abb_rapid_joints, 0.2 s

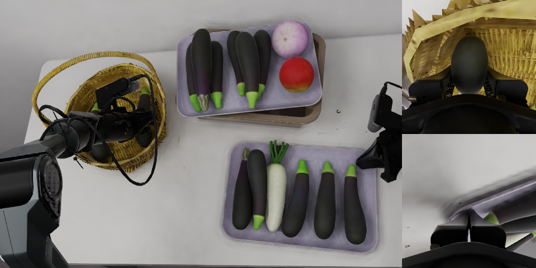R joints -4 121 -59 52 51 -111, 322 -186 18, -5 61 -79, -90 31 30, 0. L joints 11 115 -56 -68 23 56, 420 284 48, 47 -26 -84, -13 92 -36, 36. Camera 0 3 863, 42 16 -89, 3 -99 -17
T_ROB_R: MoveAbsJ [-3.9,121.5,-58.6,52.5,51.2,-111.3], vmax, fine, tool0;
T_ROB_R: g_MoveTo 0.0;
T_ROB_L: MoveAbsJ [10.5,114.6,-55.8,-67.8,23.1,55.8], vmax, fine, tool0;
T_ROB_L: g_MoveTo 36.3;

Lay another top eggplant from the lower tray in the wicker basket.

T_ROB_L: MoveAbsJ [10.4,114.5,-56.2,-67.2,23.4,55.3], vmax, fine, tool0;
T_ROB_L: g_MoveTo 21.8;
